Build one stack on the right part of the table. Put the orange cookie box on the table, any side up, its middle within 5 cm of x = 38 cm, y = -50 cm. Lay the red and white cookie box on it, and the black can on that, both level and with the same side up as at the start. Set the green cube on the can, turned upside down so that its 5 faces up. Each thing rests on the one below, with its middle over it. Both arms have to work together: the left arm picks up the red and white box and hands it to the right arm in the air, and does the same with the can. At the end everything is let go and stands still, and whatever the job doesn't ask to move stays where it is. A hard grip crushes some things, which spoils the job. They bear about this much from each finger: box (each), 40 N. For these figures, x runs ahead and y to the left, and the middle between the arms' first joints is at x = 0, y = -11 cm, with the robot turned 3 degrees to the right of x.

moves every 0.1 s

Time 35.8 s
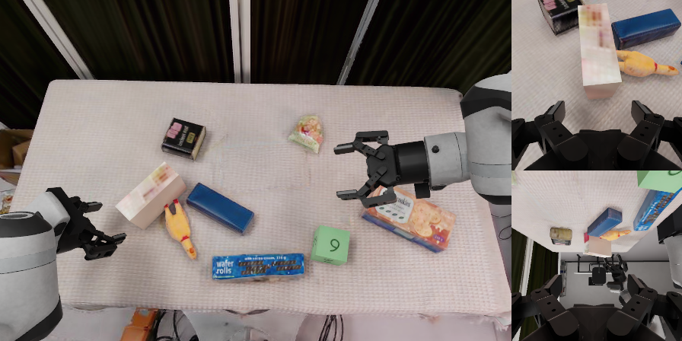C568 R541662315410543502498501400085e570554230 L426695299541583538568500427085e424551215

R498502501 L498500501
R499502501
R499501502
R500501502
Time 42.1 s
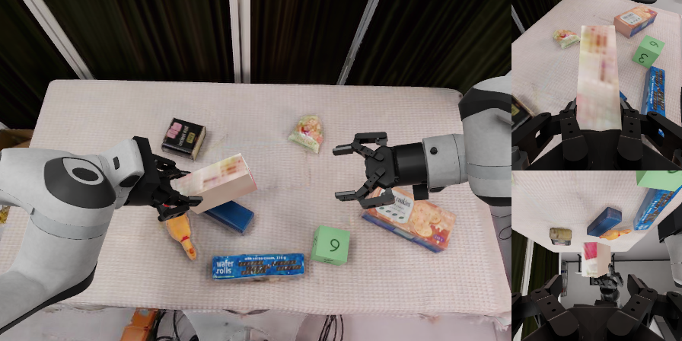C568 R540663315409542503497500400085e570554230 L474675311568571519534493406046e428550215

L532498511503514491500
L535497511504515490500
L529497510504512491500
L530498511504512491500
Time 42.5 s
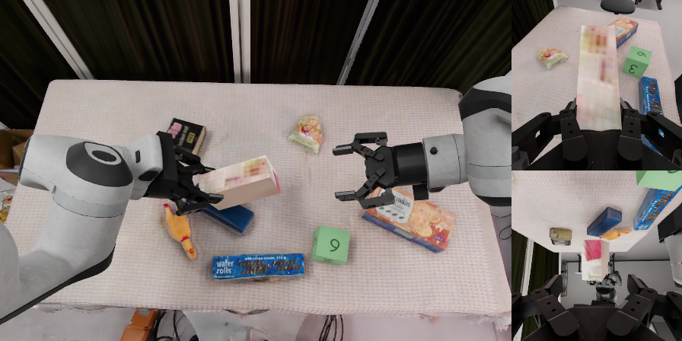C568 R540663315409542503497500400085e570554230 L485675313575565511520494402046e434551223

L529497510504512491500
L528496509504512491500
L519497508503509494500
L516497508502507494500
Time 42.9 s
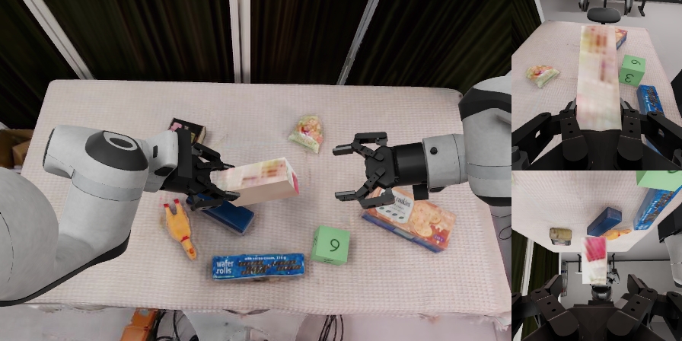C568 R540663315409542503497500400085e570554230 L494676314580559505509496400046e440552230

L514496507502506494500
L514495506502506494500
L512495505502506495500
L511494504502505495500
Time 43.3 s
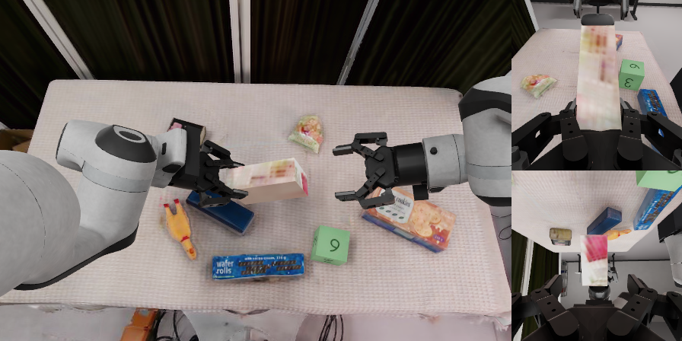C568 R540663315409542503497500400085e570554230 L498676315583556501503498400046e444554233

L509494504501504495500
L508494504501504495500
L508494503501504495500
L506494503501503496500
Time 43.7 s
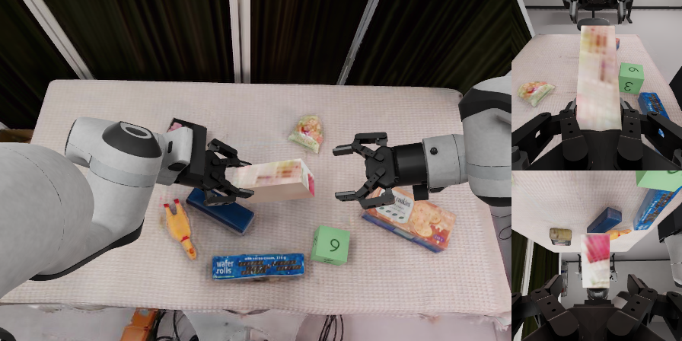C568 R540663315409542503497499400085e570554230 L501676316584554499499500400046e446555235

L504494503500502497500
L501493503500501497500
L499492502
L498492502
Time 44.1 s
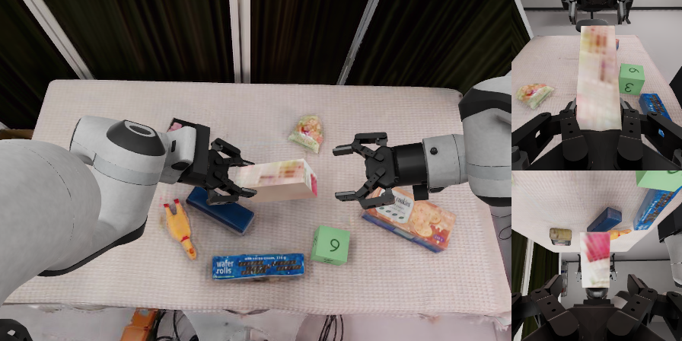C568 R540663315409542503497500400085e570554230 L502676316585553498498500400046e447555236

L498492501
L498492501
L497493501
L496494501
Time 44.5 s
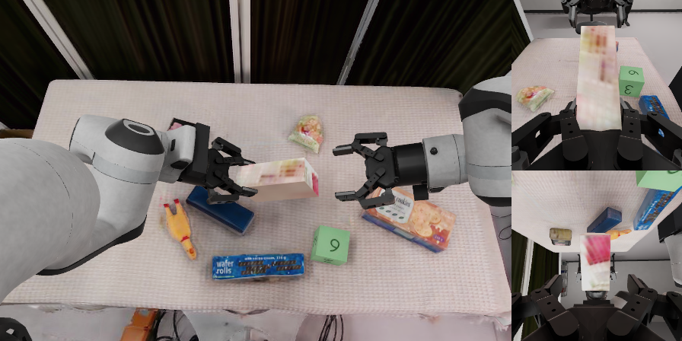C568 R540663315409542503497500400085e570554230 L503675316585552498498500400046e447555237

L496496501
L497497500
L498498499
L499498498
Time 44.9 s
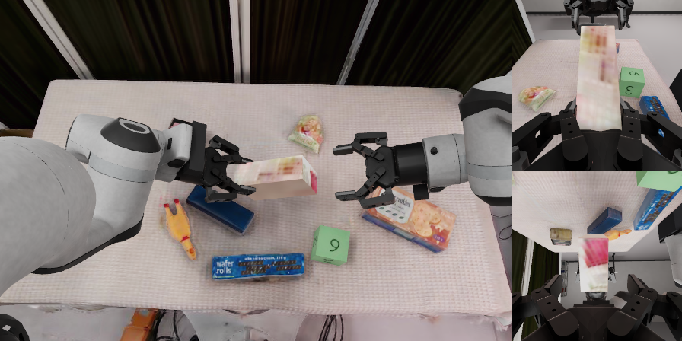C568 R540663315409542503497500400085e570554230 L502675317586551498498500400046e447555237

L500499498
L500499498
L500499498
L500499498
L500499498
L500500498
L499500498
L499501498
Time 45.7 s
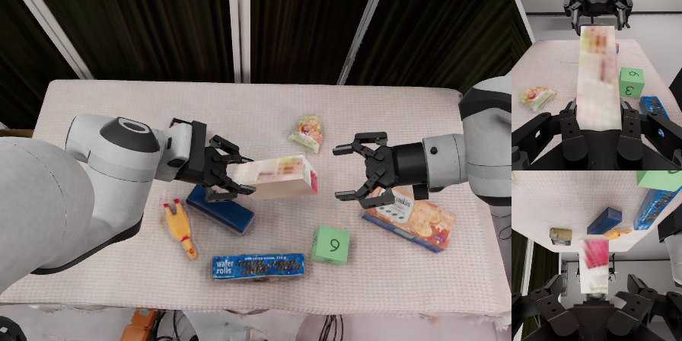C568 R540663315409542503497500400085e570554230 L502674317586551498498500400046e447555236

L499501498
hold
hold
R486507501500499501500
R473513501501499502500
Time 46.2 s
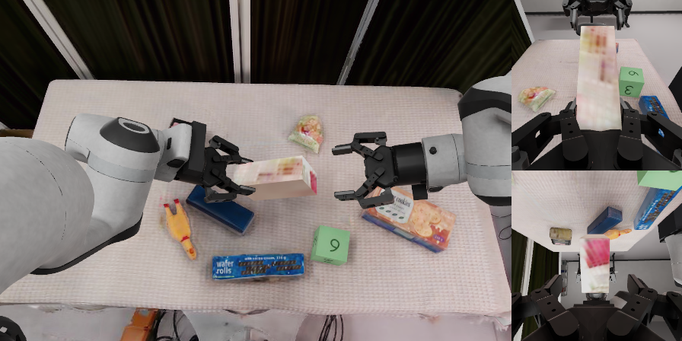C568 R539663315409541503497500400085e570555231 L502674317586551498498500400046e447555236

R474514501
R472518500
R472520500500500500500
R474519501
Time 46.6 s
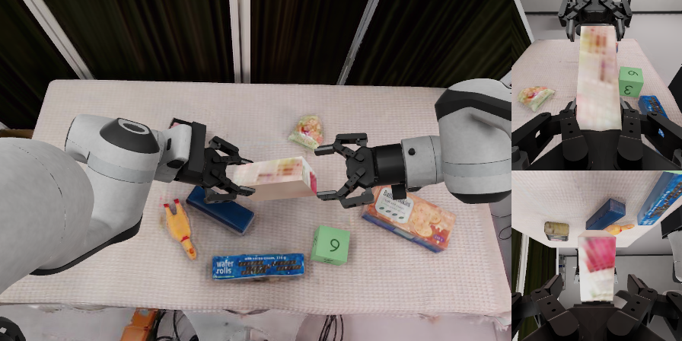C568 R531666316407537501498500400085e569556234 L502675316586551498498500400046e446555236

R475519500
R482516499
R487513498
R494510498501501497460
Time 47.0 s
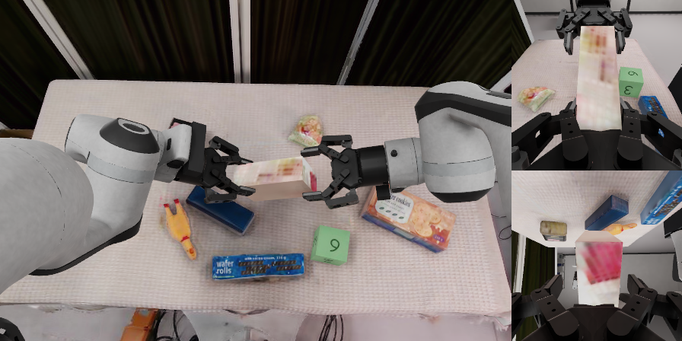C568 R525669317407536501499499400083e568557237 L502674316586551498498500400046e446555236

R497508497501501497460
R499507497501502497463
R499507497501502497472
R499507497500501497482
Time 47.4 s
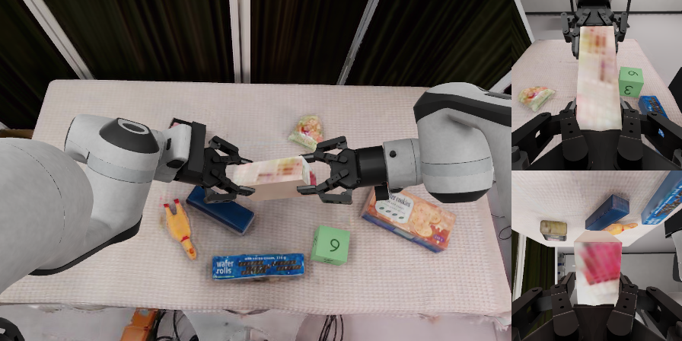C568 R525669316407536501499500400050e568557237 L501674317586551498498500400046e446555236

R499507497500501497491
R499505499500501497500 L503500499
R500505500500501497500 L504499499
R500503500500501497500 L504499499
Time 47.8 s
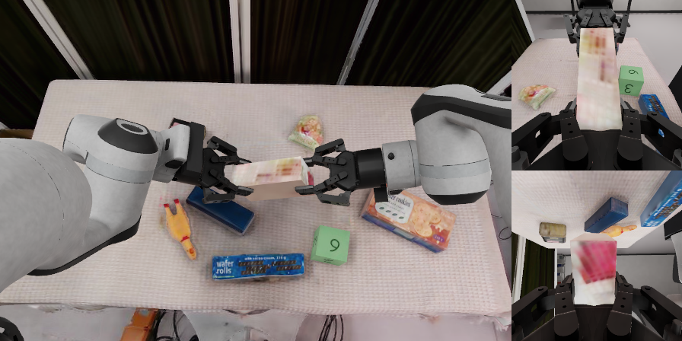C568 R525670316407537501499500400045e568557237 L501675317586552498498500400046e446555236

R500502500 L504498500
L504498500
L504498500
L504498500
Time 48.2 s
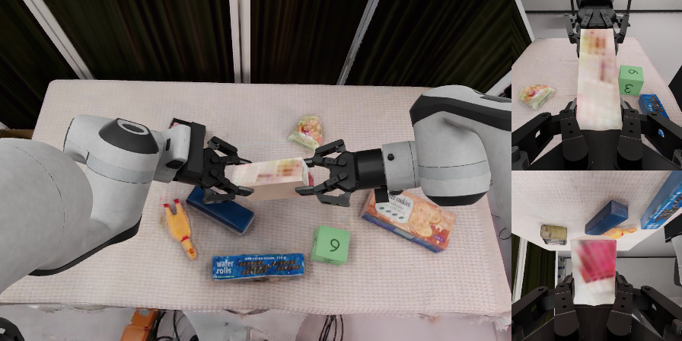C568 R525671316408539502498500400045e568557236 L501675316585552498498500400046e446555236

L503498500500501500539
L503498500500500500539
L502498500500500500536
R500496500 L497501502500499500527
